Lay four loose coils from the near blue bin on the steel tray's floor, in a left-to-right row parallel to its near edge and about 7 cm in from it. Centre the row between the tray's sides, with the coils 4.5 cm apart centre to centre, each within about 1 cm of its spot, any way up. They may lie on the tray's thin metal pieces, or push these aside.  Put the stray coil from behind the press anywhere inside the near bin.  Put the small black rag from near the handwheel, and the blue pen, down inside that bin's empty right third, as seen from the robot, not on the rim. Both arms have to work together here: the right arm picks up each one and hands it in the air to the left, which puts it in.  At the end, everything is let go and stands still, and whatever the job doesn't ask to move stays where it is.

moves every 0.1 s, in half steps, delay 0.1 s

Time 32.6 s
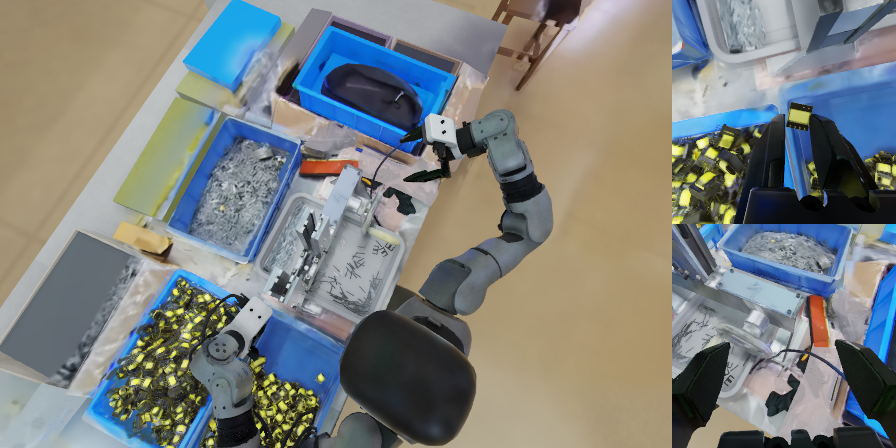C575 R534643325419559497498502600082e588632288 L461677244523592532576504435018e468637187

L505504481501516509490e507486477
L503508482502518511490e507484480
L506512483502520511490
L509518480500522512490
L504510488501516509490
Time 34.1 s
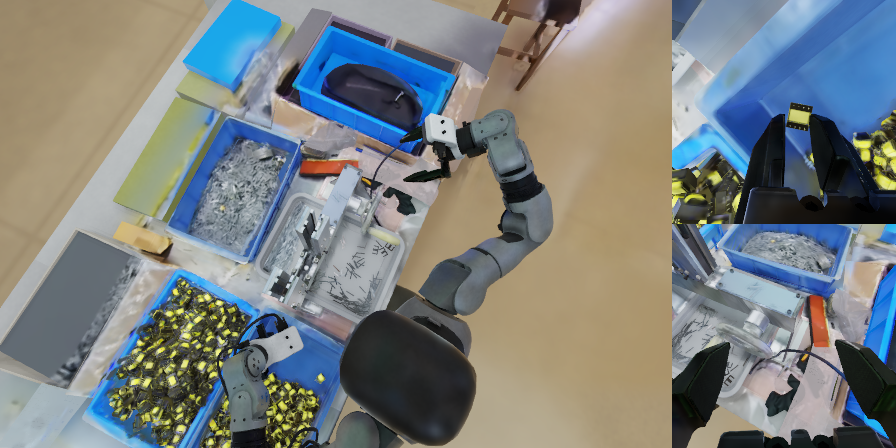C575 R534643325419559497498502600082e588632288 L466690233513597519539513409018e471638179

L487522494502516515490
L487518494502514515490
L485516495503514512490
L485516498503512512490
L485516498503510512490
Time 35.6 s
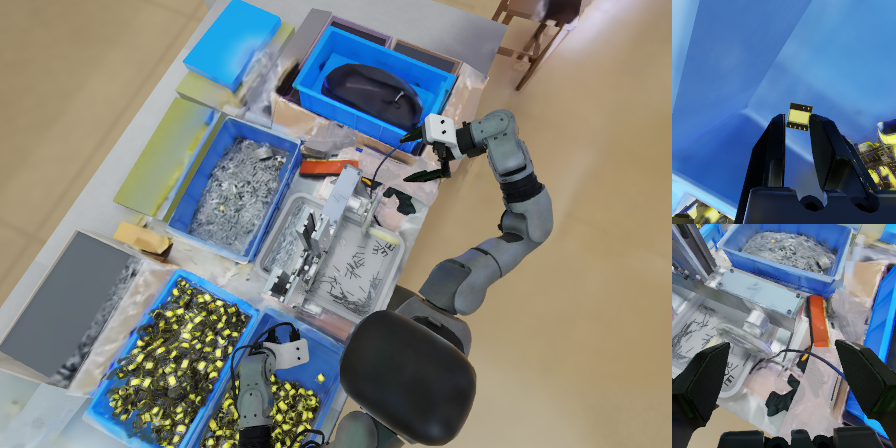C575 R534643325419559497498502600082e588632288 L464700231501598518512518402018e472640178

L488506500501504506490
L488508500500504507490
L487508498500504507490
L487508498501504506490
L487506498501502506490
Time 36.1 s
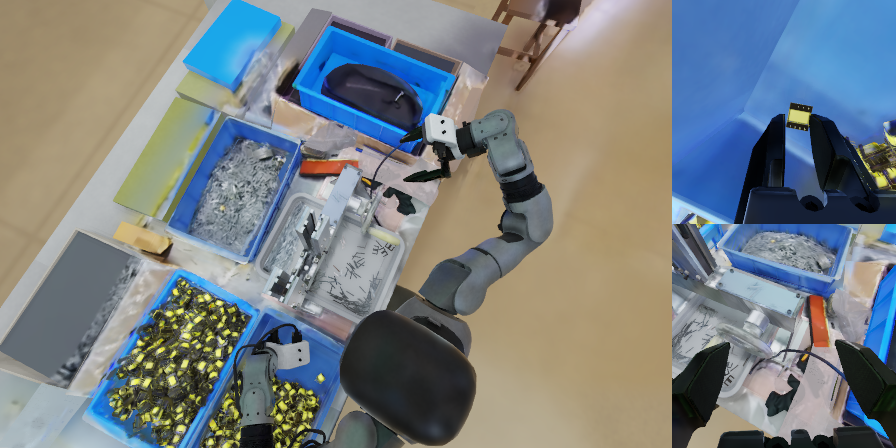C575 R534643325419559497498502600082e588632288 L464702230498598518505518402018e472641178

L488502500
L491500501
L491498501
L492498502
L491498501
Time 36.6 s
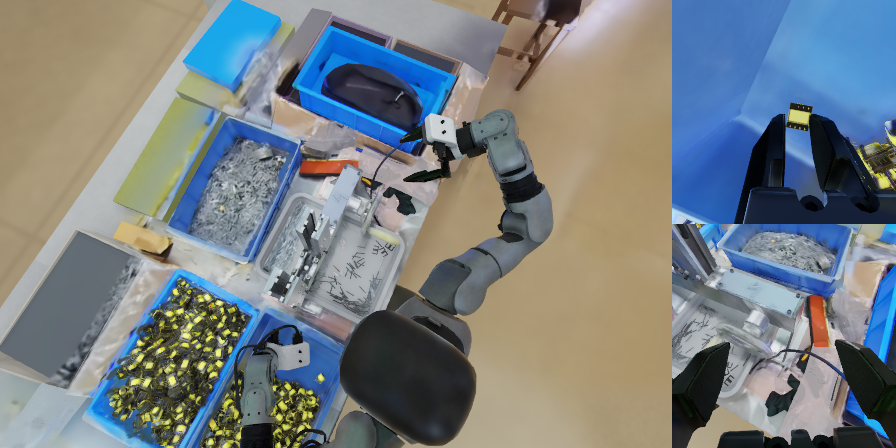C575 R534643325419559497498502600082e588632288 L464703230497598518504518402018e472641178

L490496503
L492496502
L494496501
hold
hold
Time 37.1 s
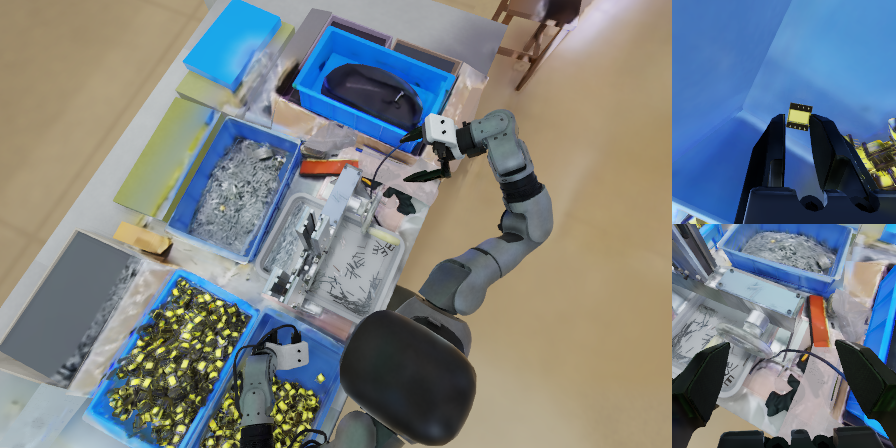C575 R534643325419559497498502600082e588632288 L462703231496598518504519402018e472641178

hold
hold
L499500498500500500514
L500500500500500500513
L500500500500500500509
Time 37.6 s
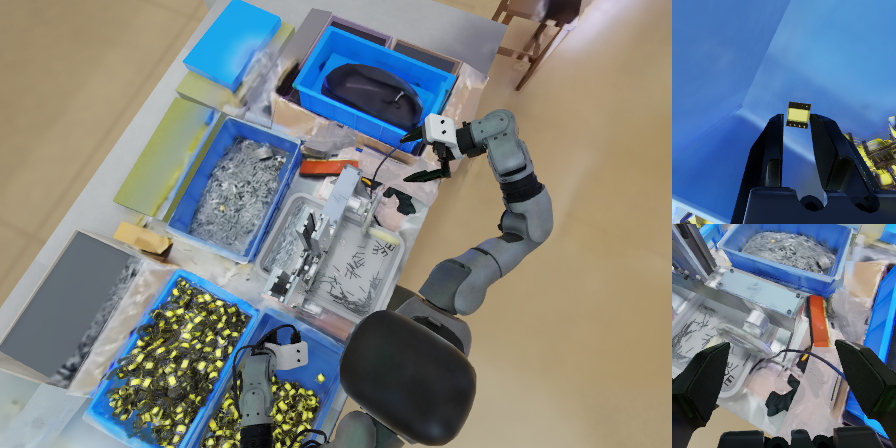C575 R534643325419559497498502600082e588632288 L462703230496598518505519402028e472641178

hold
hold
hold
L503490498
L502478496
L503468493501502497500
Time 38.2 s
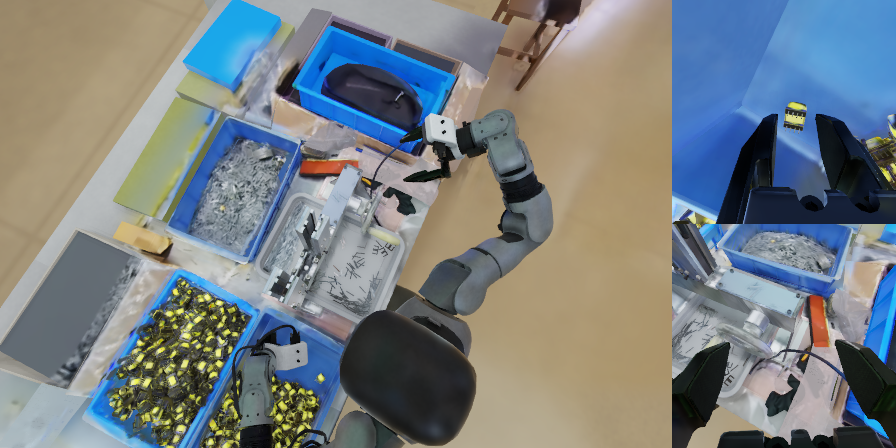C575 R534643325419559497498502600082e588632288 L462701230495598519505519402029e473640177

L506466494
L507468496
L508470490499504498500
L507474484
L507474477498504497500
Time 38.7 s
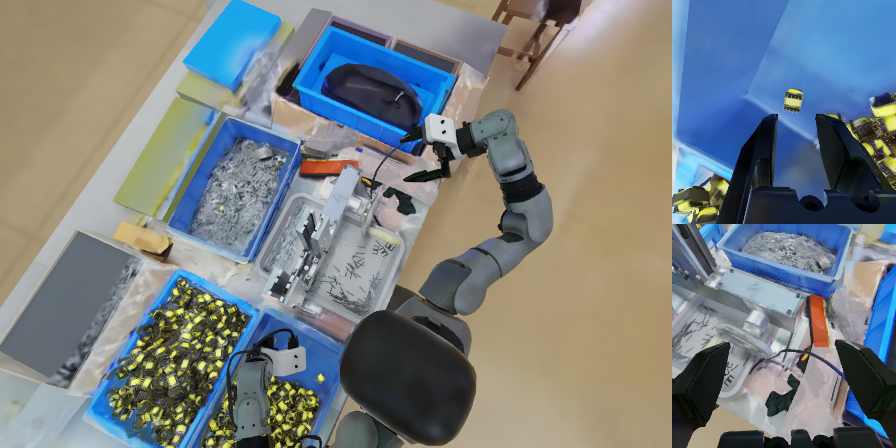C575 R534643325419559497498502600082e588632288 L462694228496598518504518402029e474636175

L508474479497504495500
L508478481498504497500
L508482479498504497500
L508484474
L507482473497502495500
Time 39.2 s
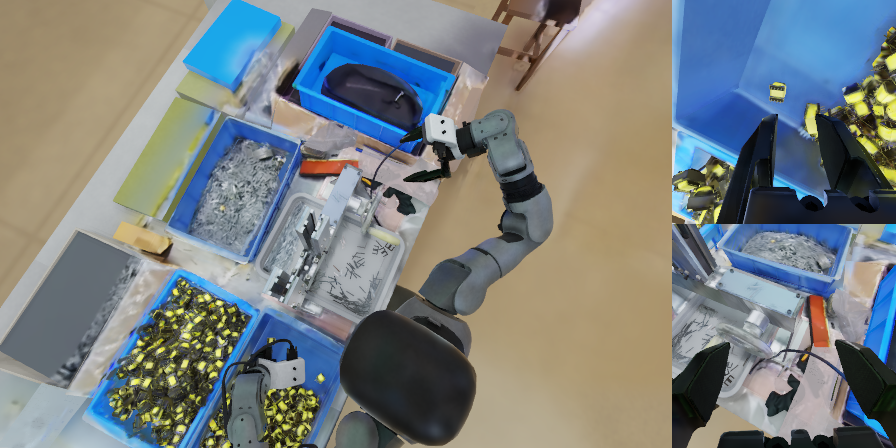C575 R534643325419559497498502600082e588632288 L462690222497599516503516401029e477632171

L507484473497504495500
L507484473495504496500
L506484471
L506488478
L506492475498502497500
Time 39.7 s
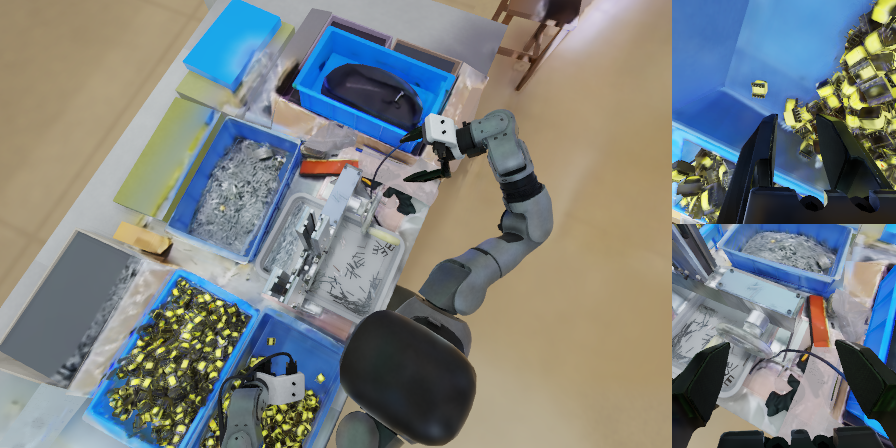C575 R534643325419559497498502600082e588632288 L463686216499599513501513401029e480629168

L507494473495502496500
L507494468494500494500
L506496466492500495500
L506496466495500496500
L506498466495500496500
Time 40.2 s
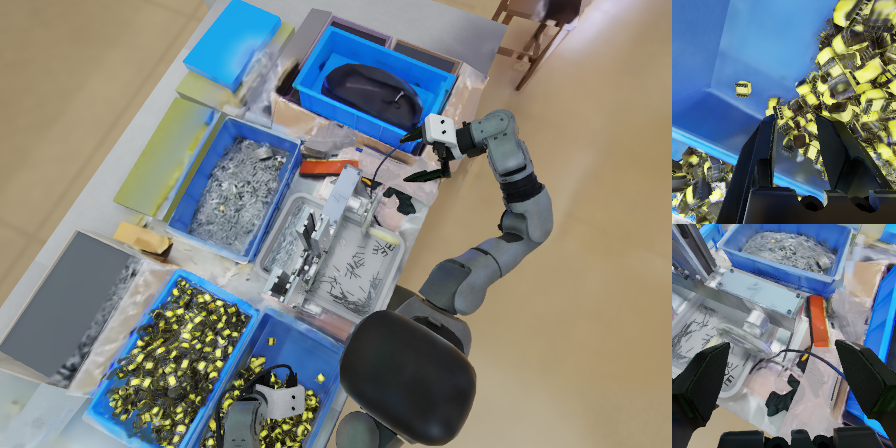C575 R534643325419559497498502600082e588632288 L464685211500599510500510401029e483627166

L507498468495500496500
L507500477495500496500
L507502477497498495500
L507504477496498493500
L506504475494498494500
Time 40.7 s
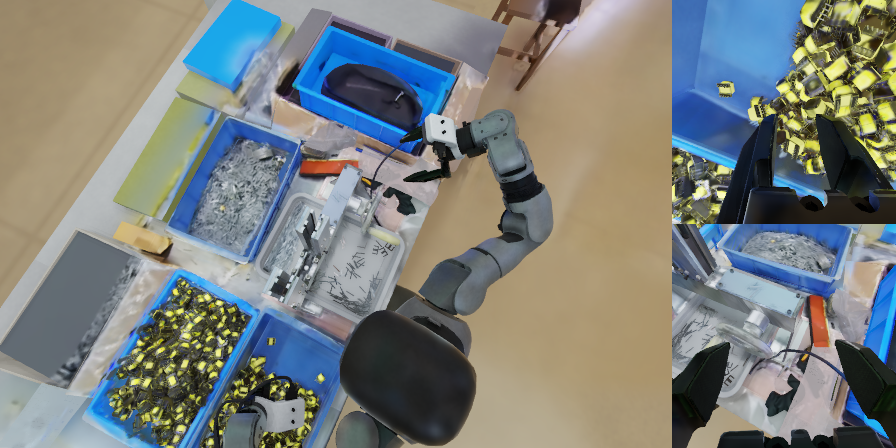C575 R534643325419559497498502600082e588632288 L464684205501600507499507400029e486625164

L507504477495498496500
L507504477495498496500
L506504478495498496500
L505506481
L505504481
